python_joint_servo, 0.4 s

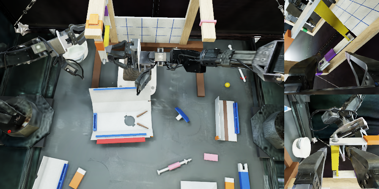R joints -27 28 6 -41 -42 -58, 190 154 212, -1 100 -3, -2 3 100, 44. L joints 60 -25 63 44 -47 102, 255 198 266, 49 -87 -3, 61 37 -70, 59. Camera -183 23 836, 36 2 -93, 5 -100 0
right.servo_j([-0.463, 0.497, 0.111, -0.712, -0.729, -1.017])
right.gripper.move(0.044)
left.servo_j([1.041, -0.434, 1.092, 0.775, -0.828, 1.788])
left.gripper.move(0.059)

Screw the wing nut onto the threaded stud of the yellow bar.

right.servo_j([-0.463, 0.519, 0.077, -0.704, -0.721, -1.023])
left.gripper.move(0.060)
